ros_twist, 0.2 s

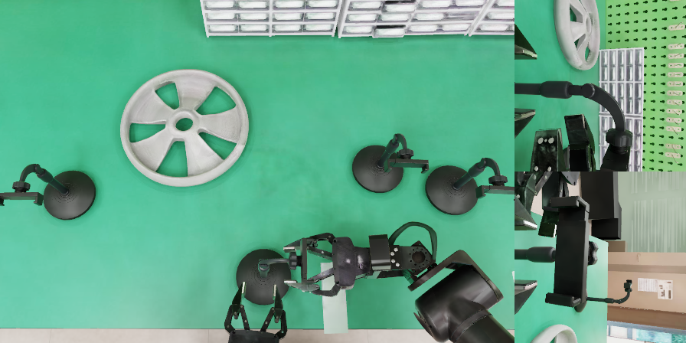R 430 -31 137, -5 99 -17, 100 5 0, 51. L 387 22 111, 99 -5 -16, -6 -100 -1, 49. Camera 296 13 947, 36 3 -93, 4 -100 -1

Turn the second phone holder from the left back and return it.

right_twist: {linear: {x: 0.000, y: 0.000, z: 0.000}, angular: {x: 0.00, y: 0.00, z: 0.00}}
right_gripper: {position: 0.050}
left_twist: {linear: {x: -0.005, y: -0.027, z: -0.080}, angular: {x: -0.02, y: 0.02, z: 0.65}}
left_gripper: {position: 0.049}
